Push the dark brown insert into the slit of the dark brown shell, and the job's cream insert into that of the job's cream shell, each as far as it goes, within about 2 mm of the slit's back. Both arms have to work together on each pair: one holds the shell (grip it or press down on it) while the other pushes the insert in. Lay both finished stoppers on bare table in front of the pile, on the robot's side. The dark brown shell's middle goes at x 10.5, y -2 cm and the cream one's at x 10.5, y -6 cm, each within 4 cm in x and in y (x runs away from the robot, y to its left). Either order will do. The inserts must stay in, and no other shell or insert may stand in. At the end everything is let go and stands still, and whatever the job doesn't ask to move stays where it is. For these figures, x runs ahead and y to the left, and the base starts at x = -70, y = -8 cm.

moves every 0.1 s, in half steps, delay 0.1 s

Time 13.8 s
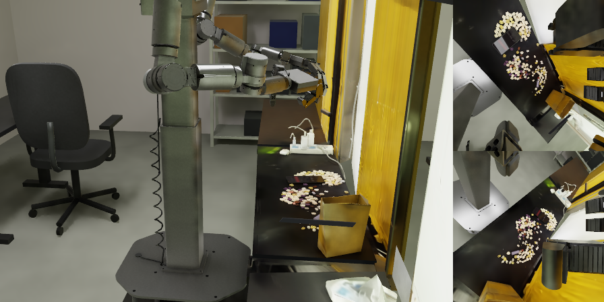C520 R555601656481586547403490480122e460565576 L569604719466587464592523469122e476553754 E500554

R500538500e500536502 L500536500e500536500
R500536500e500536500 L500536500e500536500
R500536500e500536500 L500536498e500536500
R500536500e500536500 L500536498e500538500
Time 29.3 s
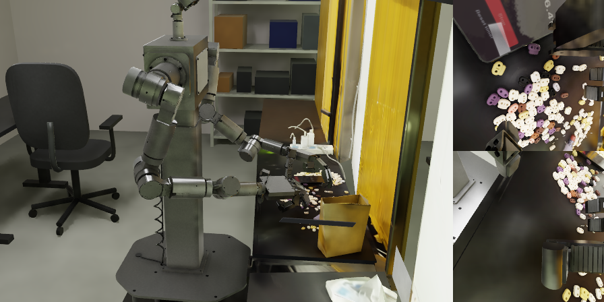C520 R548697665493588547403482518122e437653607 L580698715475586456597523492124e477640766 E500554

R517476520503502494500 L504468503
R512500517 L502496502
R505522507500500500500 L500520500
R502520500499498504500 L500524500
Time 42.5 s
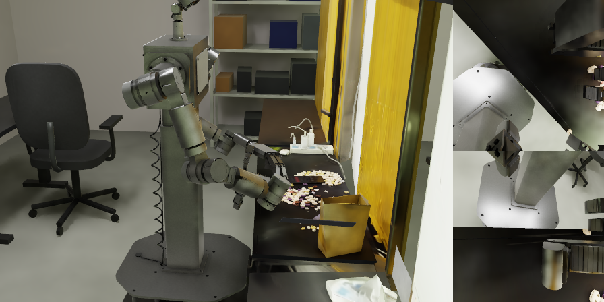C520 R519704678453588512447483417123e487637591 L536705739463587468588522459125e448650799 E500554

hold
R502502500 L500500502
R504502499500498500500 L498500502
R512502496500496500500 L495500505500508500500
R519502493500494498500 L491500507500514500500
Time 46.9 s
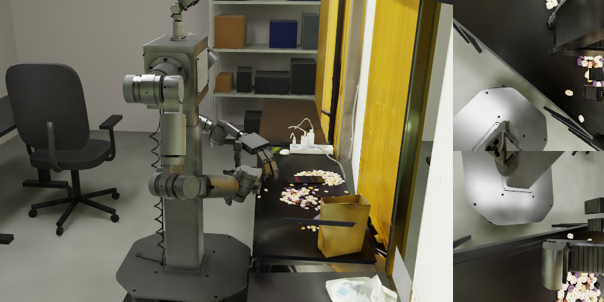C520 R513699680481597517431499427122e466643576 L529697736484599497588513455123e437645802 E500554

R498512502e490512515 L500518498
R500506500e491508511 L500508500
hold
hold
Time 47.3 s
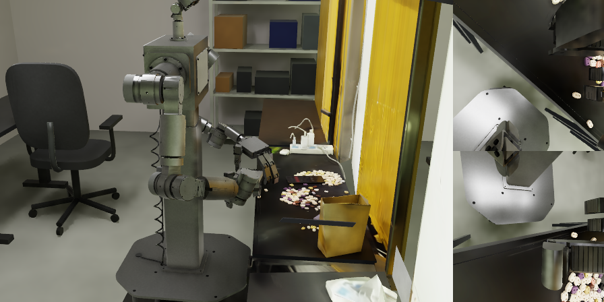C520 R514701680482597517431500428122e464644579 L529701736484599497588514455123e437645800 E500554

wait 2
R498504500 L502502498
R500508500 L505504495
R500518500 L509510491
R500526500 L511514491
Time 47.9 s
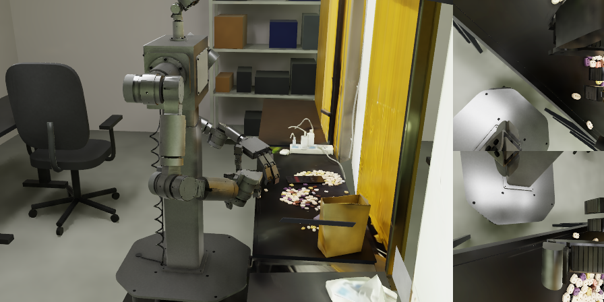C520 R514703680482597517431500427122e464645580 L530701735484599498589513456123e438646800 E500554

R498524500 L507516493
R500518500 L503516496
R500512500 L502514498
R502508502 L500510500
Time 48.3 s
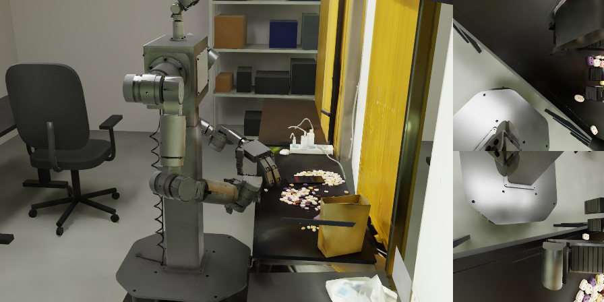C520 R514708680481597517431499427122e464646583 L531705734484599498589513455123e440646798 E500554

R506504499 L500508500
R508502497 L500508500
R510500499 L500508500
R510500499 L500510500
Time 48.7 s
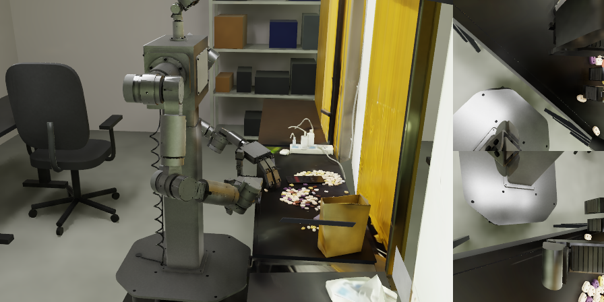C520 R514708680481597517431499427122e464646584 L531706734484599497588513455123e440646797 E500554

R510500497 L500508500
R506500499 L502504500
hold
hold
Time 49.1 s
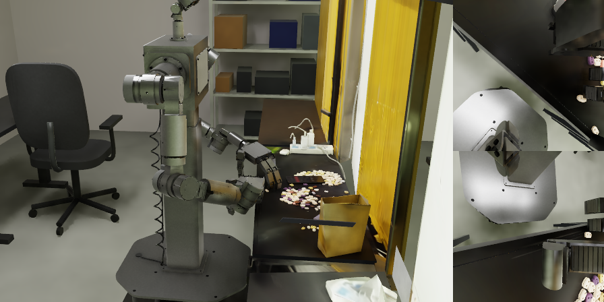C520 R516708680481597517431499427122e465646584 L532706733484599496589512455123e441647797 E500554

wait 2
L500502500500504500500
L502502498500508500500
L507502495500516500500
L511502493500522500500
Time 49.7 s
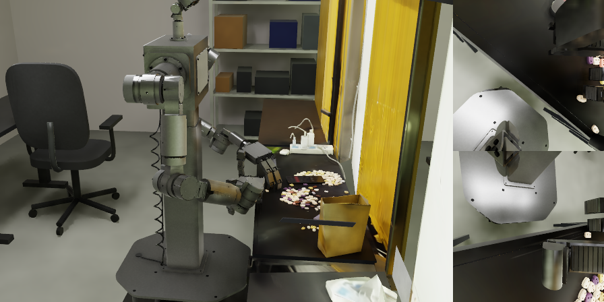C520 R516708680481597517431499427122e465646584 L533706733484599496587512451123e444648798 E500554

L515502490502526498500
L515502488502528498500
L515500488500528500500
L515500488500526500500
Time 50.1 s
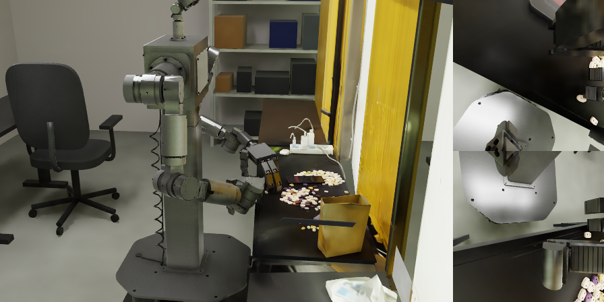C520 R516708680481597517432499427122e466646584 L536706730484599499574512434123e458651804 E500554

L516500486502526498500
L514500484502526498500
L514502484500528500500
L516500482500528500500
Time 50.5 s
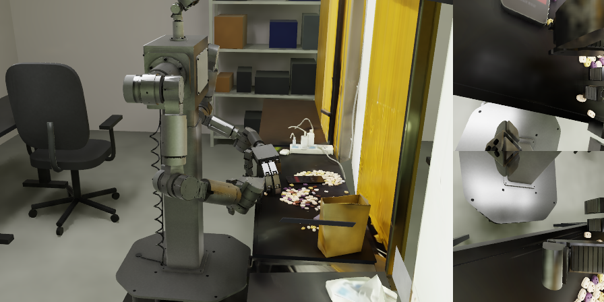C520 R516708680481597517432499427122e466646584 L538706727484599502562512423123e471652806 E500554

L514500482500526500500
L514500482500526500500
L512500482502522500500
L510500485502518498500
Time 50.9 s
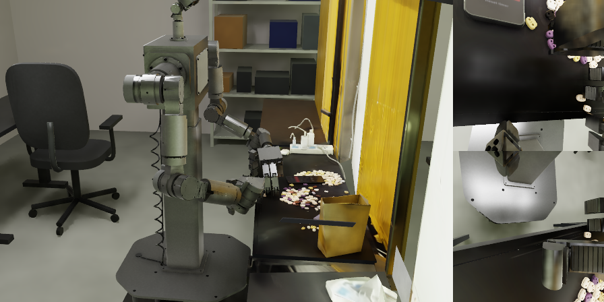C520 R516708680481597517432499427122e466646584 L541706723485599505547512412123e486650804 E500554

L507500491500512498500
L503500496
hold
hold
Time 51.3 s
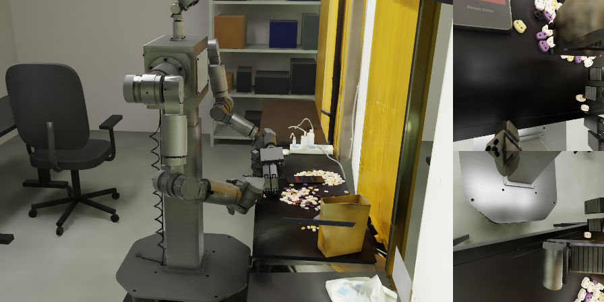C520 R516708680481597517432499427122e466646584 L542706722486599507540512409123e492647802 E500554

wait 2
L502502498500504500500
L503502496500506500500
L505500493500508500500
L505500491500510500500
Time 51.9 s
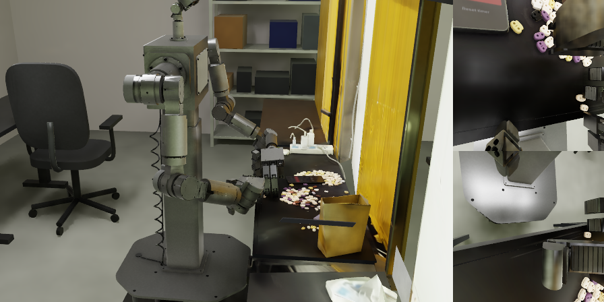C520 R516708680481597517432499427122e466646584 L543706721486599507537512408123e496646800 E500554

L507498489500512500500
L507498489500512500500
L505498491500508500500
L503500496
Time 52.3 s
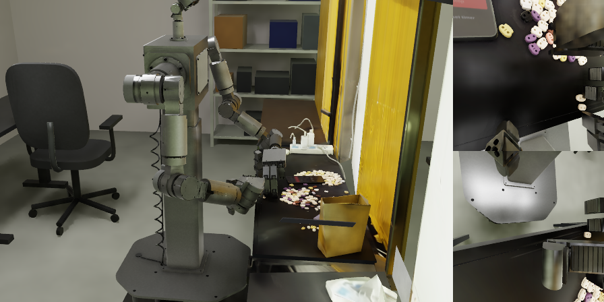C520 R516708680481597517432499427122e466646584 L543706719487599508530512405123e502643798 E500554

hold
hold
hold
hold
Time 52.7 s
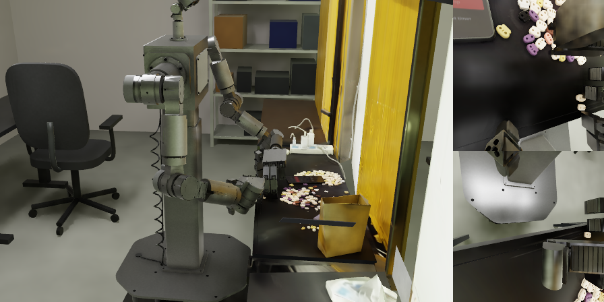C520 R516708680481597517432499427122e466646584 L544706718487599508529512405123e503642797 E500554

L500500498
hold
hold
L498500498
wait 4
R502500498 L500502498
R504500498
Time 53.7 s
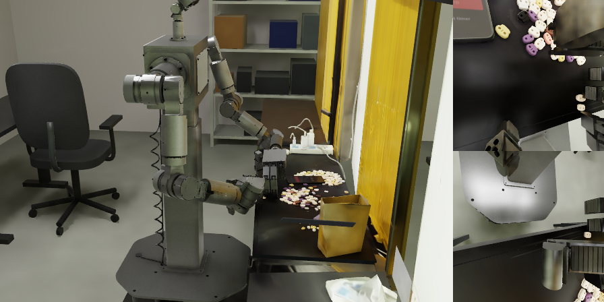C520 R516708680481597517432499427122e466646584 L543706718487599508530512405123e503642797 E500554

R508500497
R514500496
R516502496
R514500496
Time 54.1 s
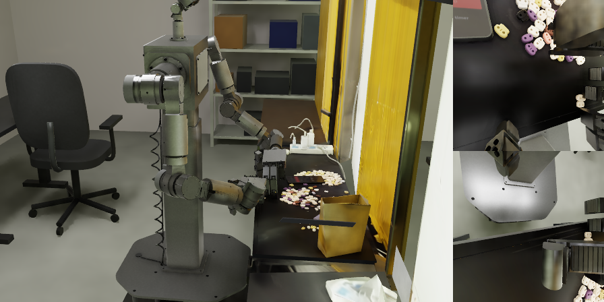C520 R518708679481597517432499427122e467646585 L543706718487599508529512405123e503642797 E500554

R510500497
R506500497
hold
hold
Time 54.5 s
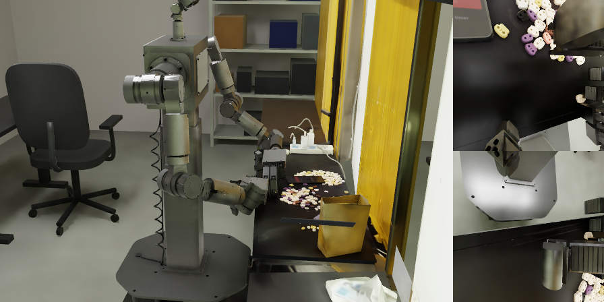C520 R519708679481597517432499427122e468646585 L543706718487599508529512405123e503642797 E500554

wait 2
R502500500
R504500500
R506500499
R506500497
R506500497
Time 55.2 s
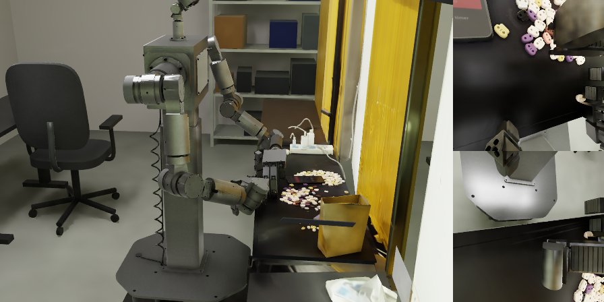C520 R520708678480597517432499427122e469645585 L543706718487599508530512405123e503642797 E500554

R504502500
hold
hold
hold
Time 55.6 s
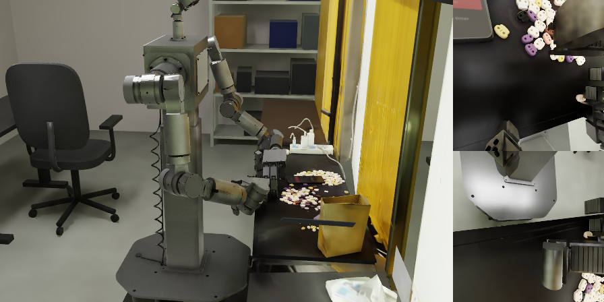C520 R520708679480596518432499427122e469645585 L544706718487599508530512405123e503642797 E500554

hold
R500500498
R498500500 L500498500
R492494501 L500486500
R486488504 L498476498
R490470501 L500464498
R496452500 L502454500
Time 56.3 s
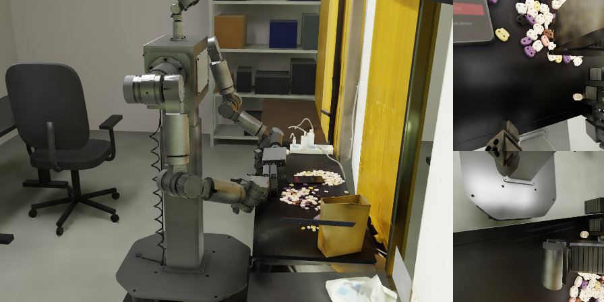C520 R519705679481597517431500427122e468645583 L543702718487599509529512405123e501643799 E500554

R506458497500506500500 L505460505500492502500
R514468496500510502500 L507470511501482506500
R520474501505528505500 L507474511499464510500
R525476507507544507500 L507474511498450514500
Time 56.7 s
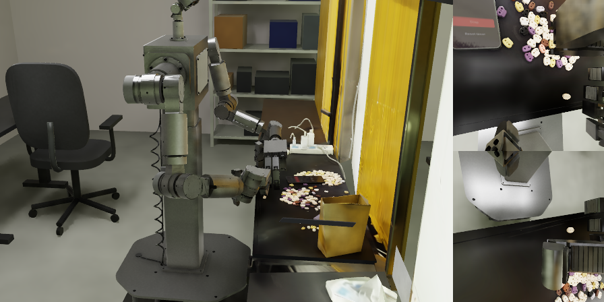C520 R522697679482596520426500433122e465644579 L544695719482598507539514409123e495646802 E500554

R532482512509556511500 L511480511494442517500
R542484515511564511500 L519482508492438517500
R556490513511564511500 L527488509492440517500
R570494509509564509505 L535494510492446515500
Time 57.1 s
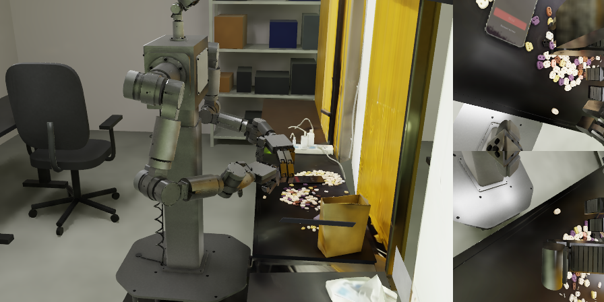C520 R530694681486593533405497468122e449650587 L549691721471595493572517432123e476651802 E500554

R575492517511560509500 L545496504488444514500
R579494516513560508500 L546498500486440514500e433484412
R579496520513558508500 L543502493485442512500e440472395
R576498525513558508500 L539504487485444510500
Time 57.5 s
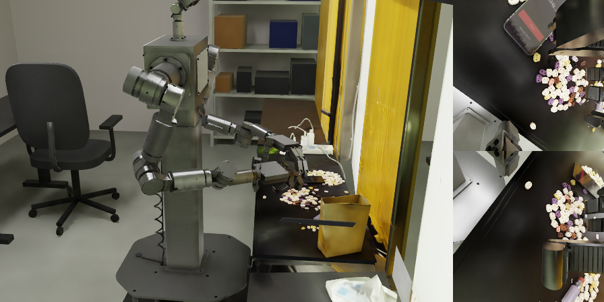C520 R546693683499590543401493512123e437651620 L558690722469591472592521466123e462650789 E500554

R561498521511548509500 L527506487487458508500
R545498523513536508500 L517508488489472505500
R526508511507518507500 L509518495492488503500
R512516502509506509500 L504526498496496502500
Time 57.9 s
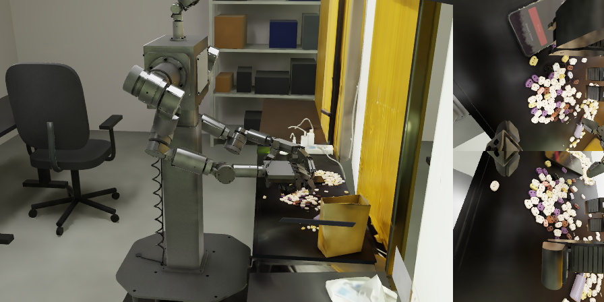C520 R557694687507588546409486540123e440637655 L563693720475587458597523489123e457643772 E500554

R504516500503500506500 L502522500
R500512498499500504500 L502512498
R500504500 L502504500
Re501508490
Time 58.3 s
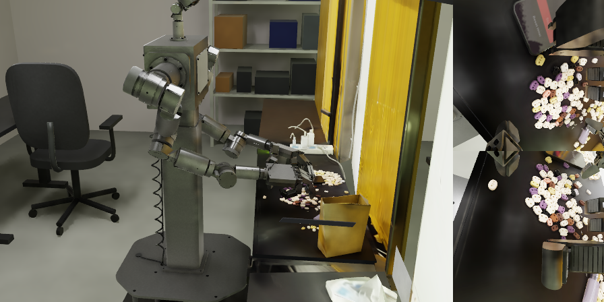C520 R557697687503588548411481541123e442638654 L563698720474587458597524490123e458642770 E500554

Re501508490
hold
hold
hold
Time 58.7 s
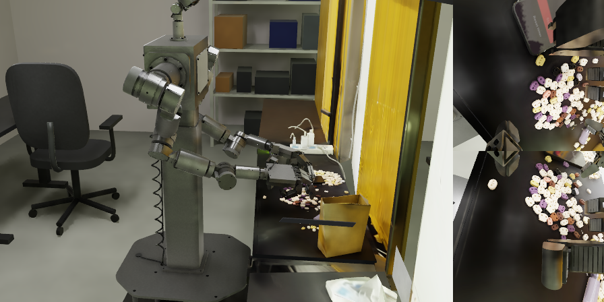C520 R558697687503588548411481541123e442639653 L563698720474587458597524490123e458642770 E500554

hold
hold
R504504498 L503502496
R506508497 L507504493
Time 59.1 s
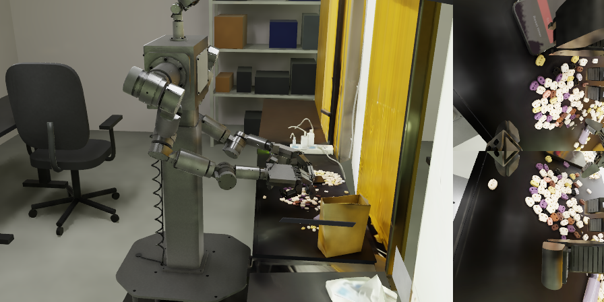C520 R558697687503588548411481541123e442639653 L563698720474587458597524490123e458642770 E500554

R510514499 L513510488
R514520498 L520514483
R510520499e520510483 L516516486
R504518500e514512482 L509520491
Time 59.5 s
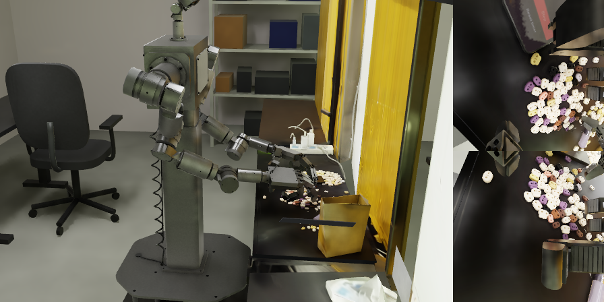C520 R560701687503588547411481541123e446639652 L566701717474587458597524490123e463642768 E500554

R500516500 L503518496
R500510498 L502512498
R500510500 L500512500
R500510500 L500512500
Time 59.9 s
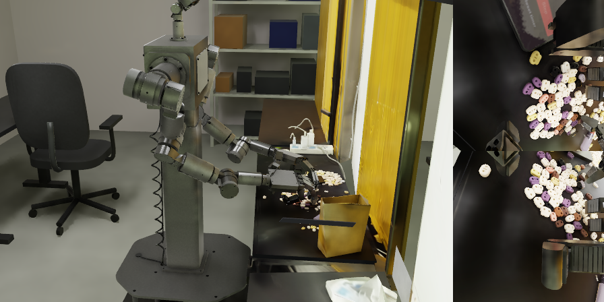C520 R560703687504588548411481541123e448640650 L567703716475587457597523490123e466641767 E500554

R500506500 L500510500
R500506500 L500506500
Re502508488
Re499508488
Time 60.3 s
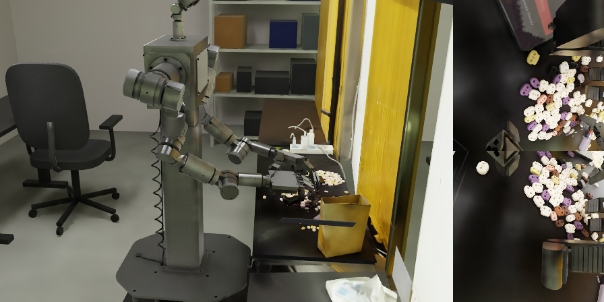C520 R560704687504588548411482541123e449640650 L568704716475587457597523490124e467641767 E500554

hold
hold
hold
hold
